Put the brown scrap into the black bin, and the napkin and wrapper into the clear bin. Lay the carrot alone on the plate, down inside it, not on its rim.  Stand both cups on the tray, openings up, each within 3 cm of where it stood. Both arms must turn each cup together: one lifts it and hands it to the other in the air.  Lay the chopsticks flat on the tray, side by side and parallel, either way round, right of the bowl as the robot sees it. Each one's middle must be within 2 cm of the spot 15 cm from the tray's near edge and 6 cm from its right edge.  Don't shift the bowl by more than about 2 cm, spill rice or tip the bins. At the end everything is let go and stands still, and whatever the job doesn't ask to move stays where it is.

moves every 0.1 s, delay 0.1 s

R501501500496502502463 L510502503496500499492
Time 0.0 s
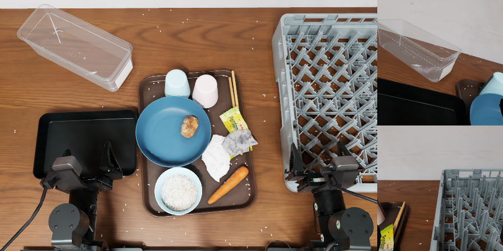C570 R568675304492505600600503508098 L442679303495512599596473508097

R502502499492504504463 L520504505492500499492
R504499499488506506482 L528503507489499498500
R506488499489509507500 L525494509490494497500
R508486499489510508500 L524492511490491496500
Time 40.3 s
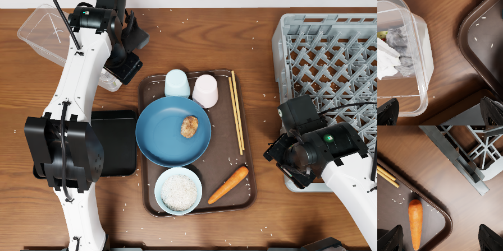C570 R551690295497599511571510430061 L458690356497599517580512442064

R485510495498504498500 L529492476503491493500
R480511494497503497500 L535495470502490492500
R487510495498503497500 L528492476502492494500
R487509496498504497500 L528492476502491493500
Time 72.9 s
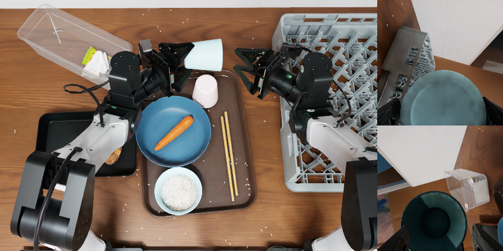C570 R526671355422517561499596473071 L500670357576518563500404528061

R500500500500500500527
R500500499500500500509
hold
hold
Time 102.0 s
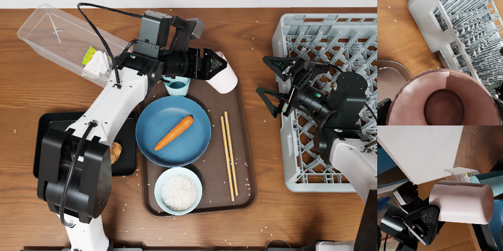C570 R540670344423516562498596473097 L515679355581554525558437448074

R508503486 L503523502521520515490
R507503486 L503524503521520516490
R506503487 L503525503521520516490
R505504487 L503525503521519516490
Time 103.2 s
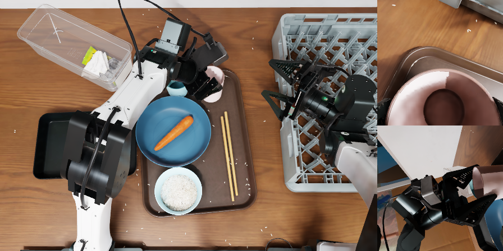C570 R543670341423516561498596473097 L515698355563575520542489410074

R502503493 L503512501506508506490
R500501495 L503512501506508506490
R500501498 L503510501505507505490
L502507502503505503490
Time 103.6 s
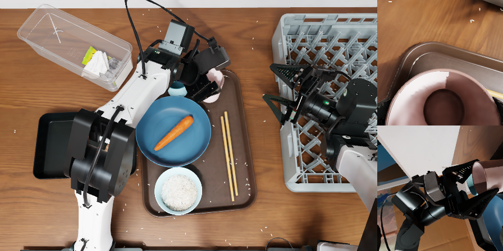C570 R543671340422516561499596473097 L515701355560577521537496407074

L502504502502504502490
L503503501501503501490
L503502500
L503503500
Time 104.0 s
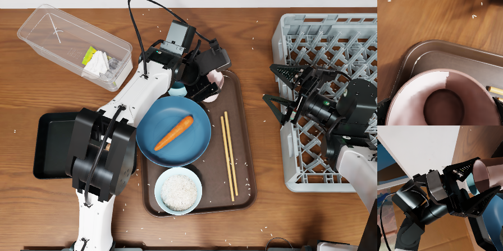C570 R543671340422516561499596473097 L515701356559578521535499406074

L502502499
L502501499
hold
hold
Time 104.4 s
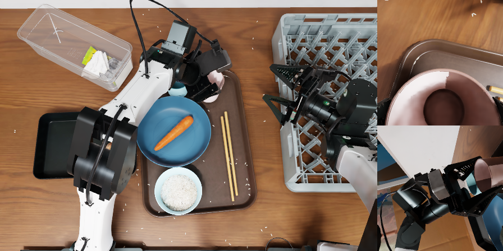C570 R543671340422516561499596473097 L515702356559578520534499406074

hold
hold
hold
L500500500499500499516
L500500500499500499516
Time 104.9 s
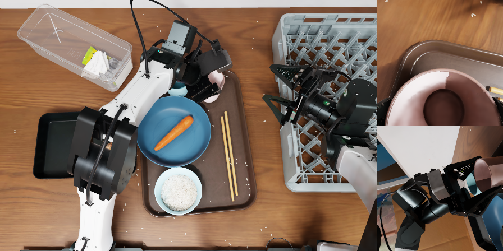C570 R543671340422516561499596473097 L515702356559578520534499406075

L500500500500500499513
hold
hold
hold
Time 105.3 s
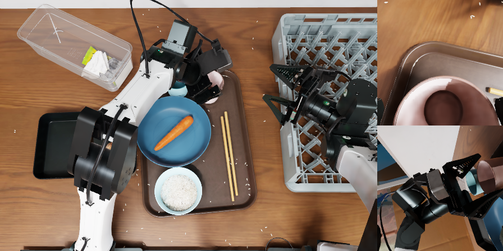C570 R543671340422516561499596473097 L516702356559578520533499406089

L496491501
L494481502
L482471498
L472461496
L460460492504499499500
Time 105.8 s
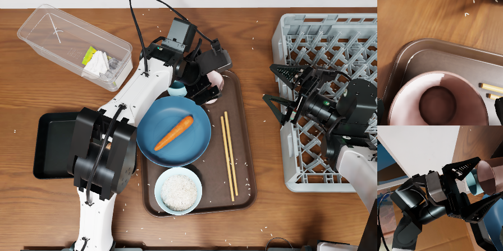C570 R543671340422516561499596473097 L513700353558580515533494406089

L456456490506500498500
L459462487505501498500
L460472484504501499500
L459477482503501499500
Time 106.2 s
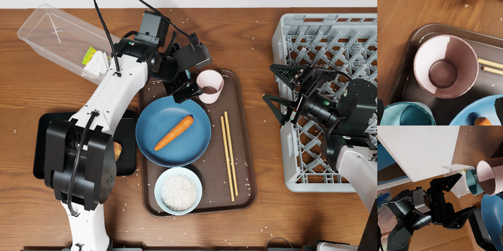C570 R543671340422516561499596473097 L500691351559579518534496406089

L459478481503501499500
L458475483504502499500
L459475482504502499500
L460476482504502499500
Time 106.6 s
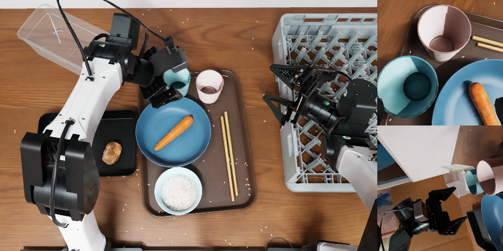C570 R543671340422516561499596473097 L486687346559579517535495406089

L460477482505502499500
L461478481505502499500
L463479482505502500500
L474482486505502500500
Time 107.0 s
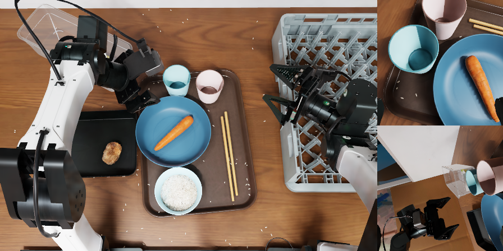C570 R543671340422516561499596473097 L473682341559579518535495407089

L479484487504503500500
L482485486503502499500
L481484488504501499500
L483482490505501500500
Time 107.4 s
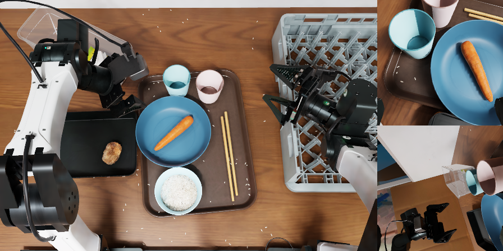C570 R543671340422516561499596473097 L467681338560578517534494406089

L487483490505501500500
L489484491505501500500
L490485492505500500500
L490485491504500500500
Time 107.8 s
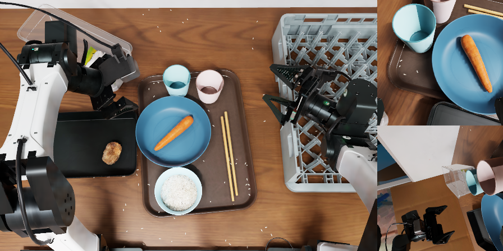C570 R543671340422516561499596473097 L463679337560578517533496406089

L490486491503500500500
L490487491
L493488493503500499500
L495487495504500499500
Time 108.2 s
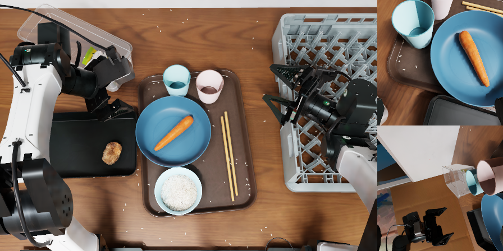C570 R543671340422516561499596473097 L461679335560578517533495406089

L497488496504500500500
L498488496503500500500
L498488495
L498488496503499500500
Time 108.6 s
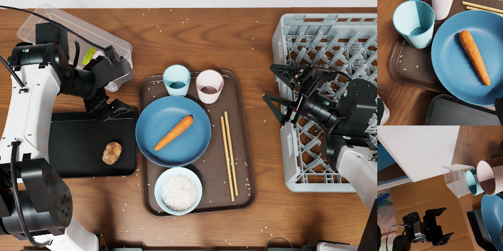C570 R543671340422516561499596473097 L461678335560578517532496405089

L497489497503499500500
L498493497
L499499498
L500502499
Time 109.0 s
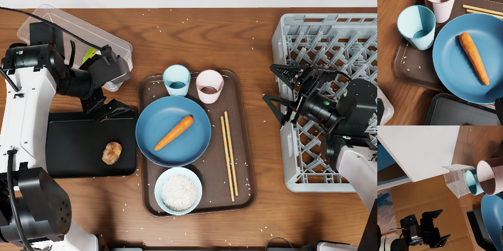C570 R543671340422516561499596473097 L460675334560577520533498406089

hold
hold
hold
hold
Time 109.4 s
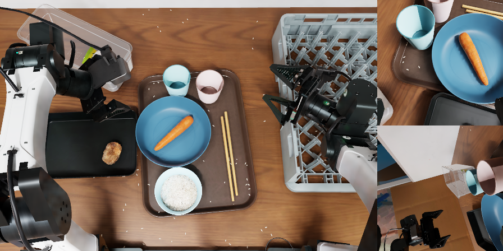C570 R543671340422516561499596473097 L460675334560577520533498406089

hold
hold
hold
hold
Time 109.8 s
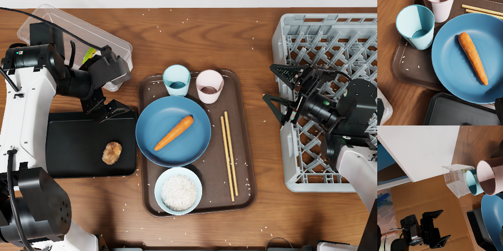C570 R543671340422516561499596473097 L460675334560577519533498406089

hold
hold
hold
hold
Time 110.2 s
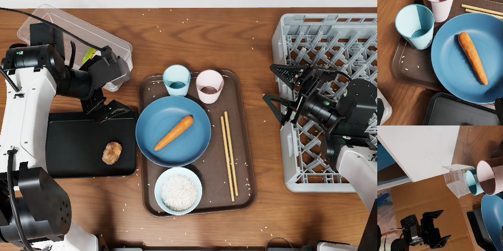C570 R543671340422516561499596473097 L460676334560578519533498406089

done
